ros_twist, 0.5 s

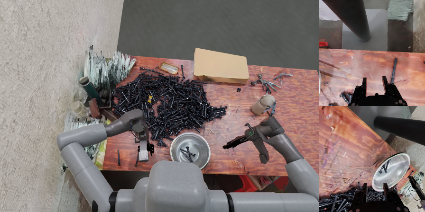R 293 -315 172, -8 51 -86, -55 69 46, 38. L 259 118 85, -40 -8 -91, -11 99 -4, 38. Camera -3 33 1217, 45 2 -89, 2 -100 -1

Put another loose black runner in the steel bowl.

right_twist: {linear: {x: 0.000, y: 0.000, z: 0.000}, angular: {x: 0.00, y: 0.00, z: 0.00}}
right_gripper: {position: 0.039}
left_twist: {linear: {x: -0.009, y: 0.071, z: -0.043}, angular: {x: 0.05, y: -0.08, z: -0.35}}
left_gripper: {position: 0.039}
